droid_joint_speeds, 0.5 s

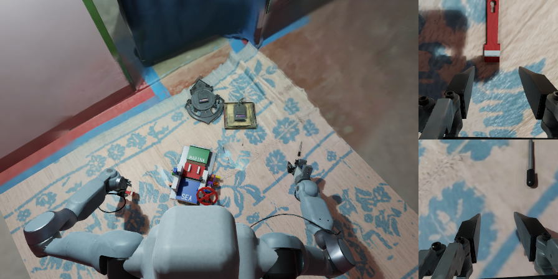R joints -68 44 10 68 60 -13 1, 455 -489 66, 65 -4 -76, -16 -98 -9, 37. L joints 41 -24 35 -84 -159 -5 -48, 296 422 69, -1 -1 -100, 96 -27 0, 47. Camera 48 -24 1555, 35 0 -94, 0 -100 0

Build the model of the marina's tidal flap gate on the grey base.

[0.13, 0.10, 0.00, -0.17, -0.05, 0.04, 0.15, 0.63, 0.16, -0.03, -0.22, 0.00, 0.09, 0.03, -0.07, 0.52]
